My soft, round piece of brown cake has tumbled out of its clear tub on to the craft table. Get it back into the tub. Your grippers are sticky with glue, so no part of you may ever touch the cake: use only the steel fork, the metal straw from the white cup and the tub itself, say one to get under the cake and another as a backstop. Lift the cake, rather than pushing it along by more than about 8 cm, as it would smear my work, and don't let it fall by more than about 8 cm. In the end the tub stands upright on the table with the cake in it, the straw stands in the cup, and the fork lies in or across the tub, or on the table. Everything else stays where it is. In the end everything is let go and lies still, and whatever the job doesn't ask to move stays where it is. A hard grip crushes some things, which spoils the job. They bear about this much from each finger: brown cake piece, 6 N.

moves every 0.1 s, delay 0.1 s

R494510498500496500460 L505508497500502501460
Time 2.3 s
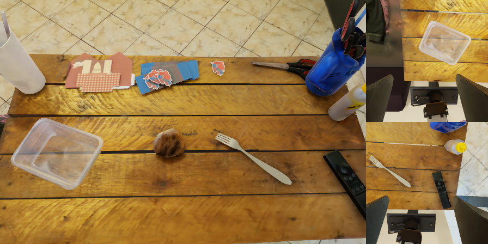C564 R573564307499587550600498506087 L421565297497589546600500506087

R487520497500491500460 L511517494501505501460
R480527495501486501467 L517524491502507502471
R475527492503483501487 L521523488504509503492
R475522491504483502493 L519519488504508503495
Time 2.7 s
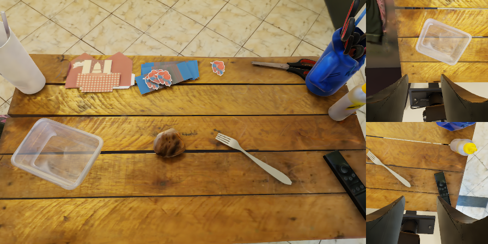C564 R570575306495588547599498515037 L425574296500589546600500500041

R473523491503482502500 L518521488503508503500
R473525493503481502500 L518524489503508504500
R474524494503482503500 L517523489503508503500
R474525493503482503500 L516523489503507503500
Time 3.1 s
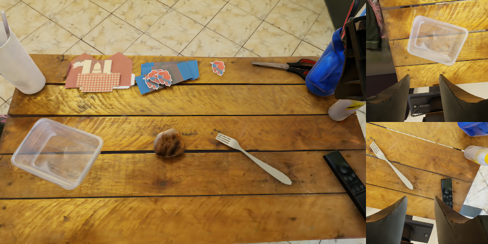C564 R563586304487588545595498531037 L432583292502588547600502490040

R472526493503481503500 L517524489504507504500
R473524493503482503500 L516522490503507504500
R473525493502482503500 L516523489503506503500
R473526493503482503500 L516524491503506503500
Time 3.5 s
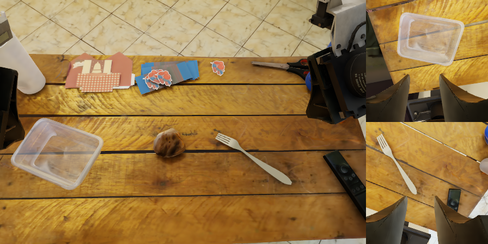C564 R556597302478588543589499546037 L438592289505587549598506480040

R474524493503483503500 L515523490503505502500
R474525493502482503500 L516524491503505502500
R473526493503481504500 L517525490503505503500
R474524493502482504500 L516524491503505503500
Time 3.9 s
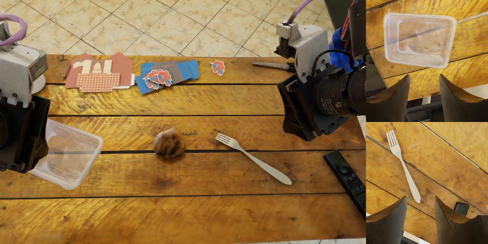C564 R549608300471587539580500560037 L444601285507587549595509471040

R474525492502482504500 L515524491503504502500
R472527494502482504500 L515525492504504502500
R474528492501483503500 L514524491503504502500
R479527493500486503500 L510521493503503502500
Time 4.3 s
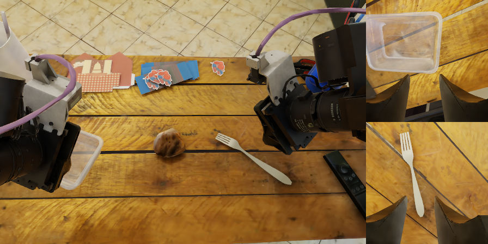C564 R542618298464586535568500573037 L450611282510586550592511462040

R484523495500489503500 L507518496503501501500
R486520496500491503500 L505515497503500501500
R487516496500492503500 L504512498
R489513496500493503500 L504509499502500500500
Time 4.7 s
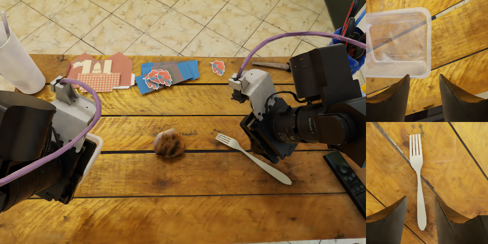C564 R539626297461586532563500578037 L452617280510586550590513460040

R491510497500495503500 L502507500
R492509498500496502500 L501506500
R493508498500496502500 L501506501
R493508498500497502500 L501506501
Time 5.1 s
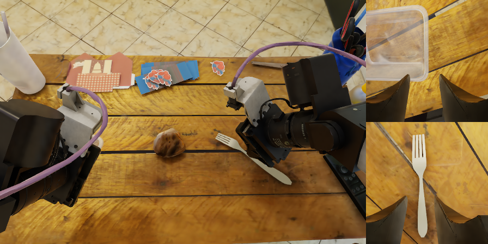C564 R539629297460586531561500579037 L453620280510586550590513459040

R494508499500497503500 L501506501
R494506499500497503500 L501505500
R494503498500497503500 L501502501
R494500499500498503500
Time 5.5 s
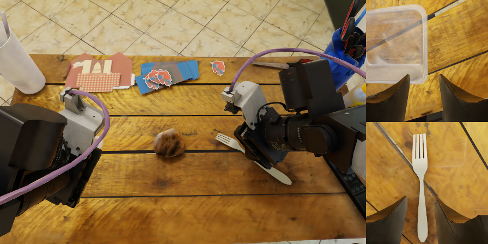C564 R539632296460586530560500580037 L453622280510586550590513459040

R494499500500498503500
R494499500500498503500
R494499500500498503500
R495499500
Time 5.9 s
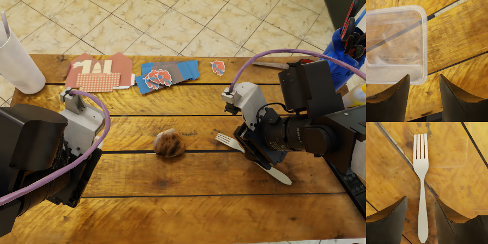C564 R538632297459586530560501580037 L453622280510586551590513459040

R497499500
R498499500
hold
hold
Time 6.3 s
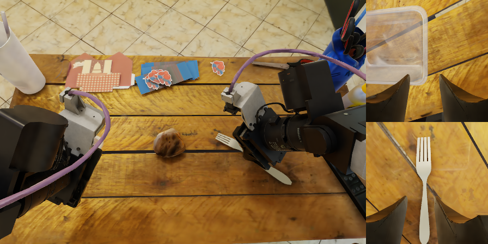C564 R537632296457585529559502581037 L453621280510585552591514460040

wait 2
R500505502 L502509505
R500510504 L503517509
R501511502 L501518507
R502512498 L499519504497500502500
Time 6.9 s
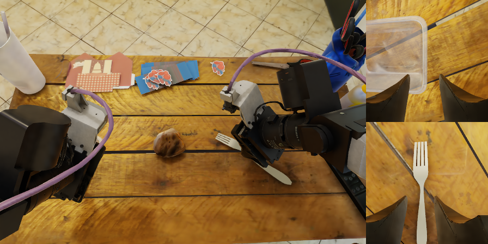C564 R537633298457585530559501581037 L454625283511584553591513461040

R502510499 L500515506
R502510499 L499515505
R503508498 L498512502498500502500
R503507497 L498510502
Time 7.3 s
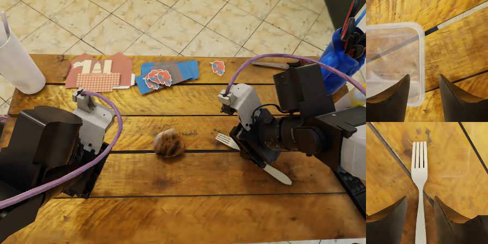C564 R537636298457585530558501581037 L455629285511584553591513461040

R502507498 L498509503
R502508498 L497510504
R502508498 L497511503
R503507497 L497510503
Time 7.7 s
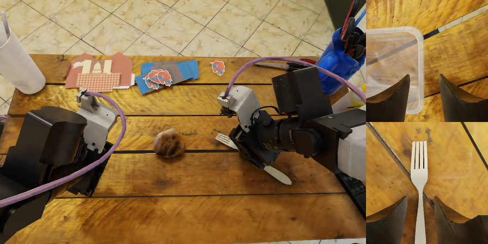C564 R537638298457585530558501581037 L456631287511584554591514461040

R502506498 L496508502
R502504498499501499486 L496506501498500501481
R502503498499501499486 L496504500498500501481
R503503498500501499492 L496504500498500501490
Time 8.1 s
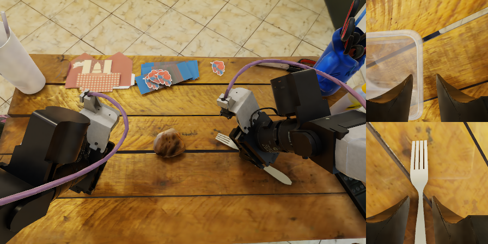C564 R537639298457585530558501581023 L456632287511584554591514461022

R503503498 L496504500
R503502498 L496504500
R502501499 L498502500
R502500500500501500477 L499501500499501501478
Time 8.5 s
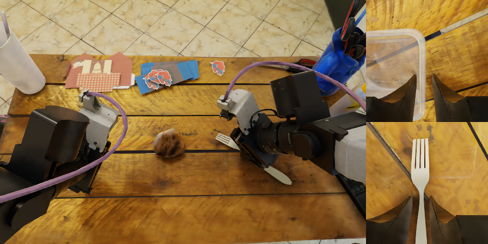C564 R537639298457585529558502581023 L455633287509584553591514461022

R502500500500501500477 L500501500499501500478
R502500500500501500492 L501500500499501500492
R501500500500500500495
R501500500500500500495
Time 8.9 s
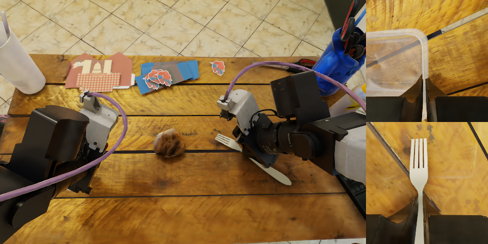C564 R537639298457585529558501581006 L455633287509585552591514461002

R501500500500500500495
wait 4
R500496500 L501489499
R500492500 L502480497
R499486501499501500495 L511477488502504499498
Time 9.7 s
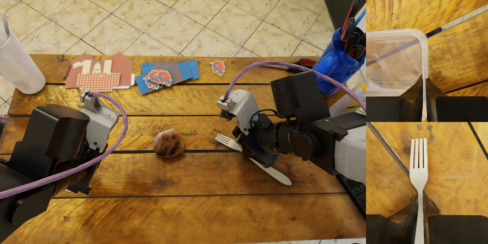C564 R537639297457586529558502581006 L454632285507587548590514460002

R498480504498502500495 L522475482505508497499
R496476509499503501495 L527476478506509496498
R493475515499506502495 L527479476506508497498
R491477517497508503495 L526481475506507497498
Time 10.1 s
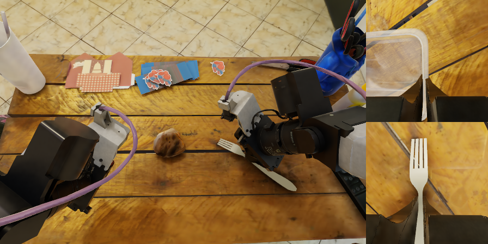C564 R538636294459588523560507580006 L461628275515588546584514447002

R489479517494510503495 L527481474505506497499
R491486514495508503495 L518484486505501496499
R491489512495508503495 L522485489506501496498
R490489511493509503495 L527486486505503497498
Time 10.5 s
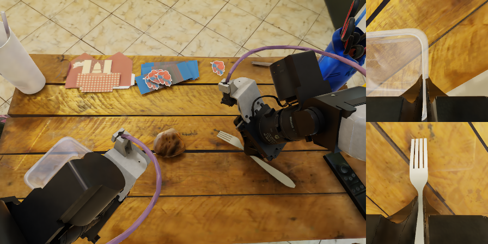C564 R536633296459589521566513574006 L468625267520587545577514438002

R488487512491510503495 L534486480504506497498
R489488512495507503495 L523488489504502497499
R489488512495508504495 L526491492504502496498
R489488511493508504495 L532491492504504497498
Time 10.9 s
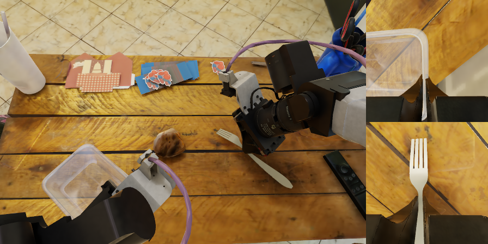C564 R535632297461591516572519567006 L476623260524587543571514431002

R487488512491509505495 L542491489503508497499
R488489512494507505495 L531491495504504496499
R487489511494507505495 L533492498504504495498
R488488511493508504495 L538493499503506495498
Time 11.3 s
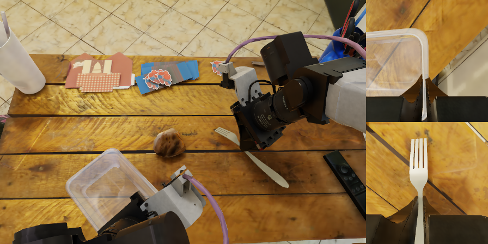C564 R534631298461591510576526560006 L486623257528587540564515424002

R487488512491510505495 L547494497503509496498
R489489511494508504495 L533494498502507497498
R488489511494508505495 L534495497502508497498
R489488511492509505495 L539495497502510497498
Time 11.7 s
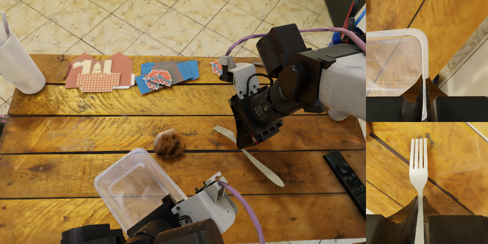C564 R532630298460592505580532552006 L497624257531587539559515420002

R488488513491510505495 L549496496502512497498
R490490512494508504495 L535496496501510497498
R489490512493509504495 L534498497501510497498
R489489512490511505495 L539501498501512497499
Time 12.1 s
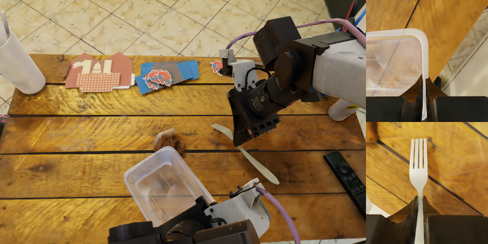C564 R530628299459591500583537543006 L508625257535586536551515415002

R488489513491511505495 L540502498501512497498
R488488513489512505495 L525509501501509498498
R486487513487514505495 L512515505501506498498
R485487515485515506495 L505516505501504498498
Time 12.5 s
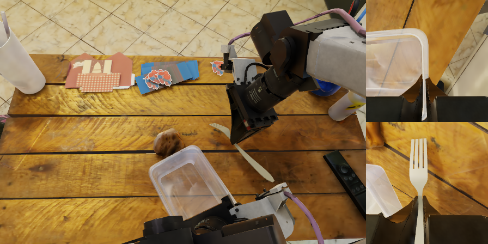C564 R528627301458590492586543528006 L518628258541585533544514411002

R485487514485516506495 L497519502
R484486514485517506495 L493515501500501502538
R484486514484517506495 L495509500500501501538
R484486515484517506495 L494498498500500500526
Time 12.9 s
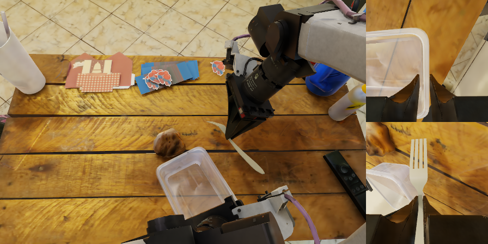C564 R524624302454587483588548507006 L518632258541585533542514410038

R484487515484517506495 L490491495
R484487514484517506495 L486481492
R484486514483517506495 L486468490
R484486514483517506495 L490463502506500490500
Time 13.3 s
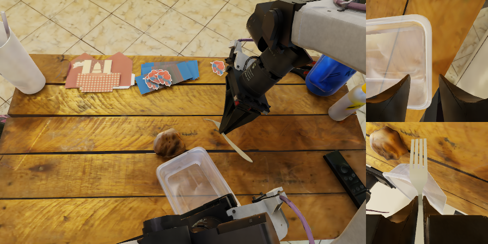C564 R521622304449582475586549485006 L513629257537587532541515410039

R484487515483517506495 L494463513510501484500
R484487515483517505495 L493471524514501482500
R485487515483517505495 L489479532517501484500
R485486515483517505495 L488484537518500485500
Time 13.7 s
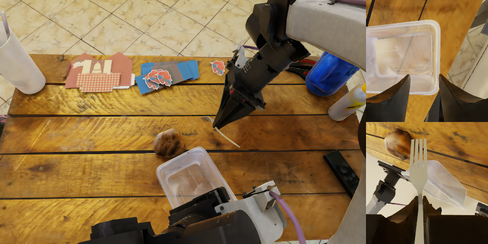C564 R518620306443576469581546464006 L514619262555573540543515411039

R485486515483518506495 L487485537518501486500
R485486515482518506495 L487484536518501487500
R485486514482518506495 L488485533518502487500
R486487514483516505495 L490486530517504486500
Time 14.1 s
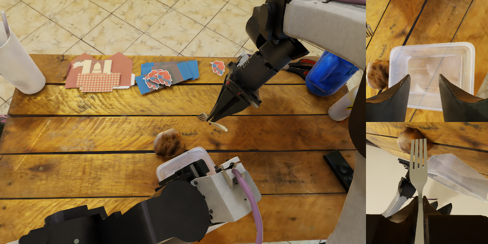C564 R514617307436568466573540444006 L511613276566552554550524417039

R487487514484515505495 L489487528516505487500
R489488514486513505495 L490488526516505487500
R491489513489512504495 L493487525516506486500
R493491512493508504495 L494490522514506488500
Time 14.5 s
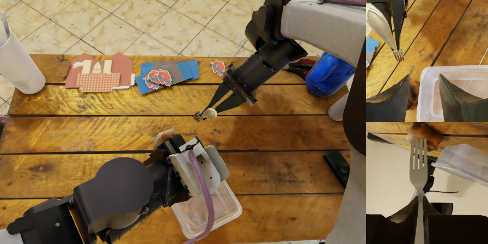C564 R512615309430562464565532431006 L509605289574524562556529422039

R495493511496506503495 L494499518511506491500
R496494510498504503495 L497502511508506494500
R497495509498503503495 L498503507506506495500
R497496509499503503495 L498501505505505495500
